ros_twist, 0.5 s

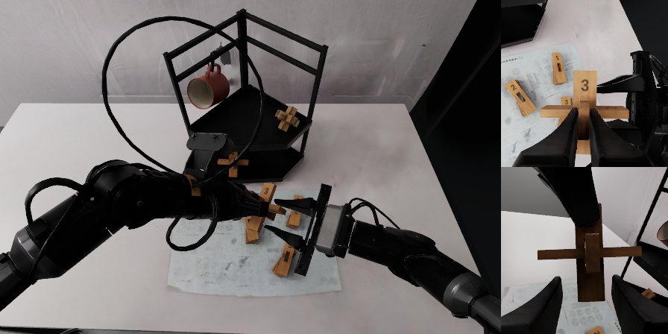R 233 -38 234, 38 91 -14, 90 -34 26, 44. L 237 12 287, 36 -61 -71, -42 -78 46, 8. Camera 10 2 715, 57 2 -82, 2 -100 -1

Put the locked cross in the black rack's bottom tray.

right_twist: {linear: {x: 0.100, y: -0.105, z: 0.014}, angular: {x: 0.02, y: 0.20, z: -0.55}}
right_gripper: {position: 0.045}
left_twist: {linear: {x: 0.028, y: -0.050, z: 0.015}, angular: {x: -0.48, y: -0.38, z: 0.06}}
left_gripper: {position: 0.000}
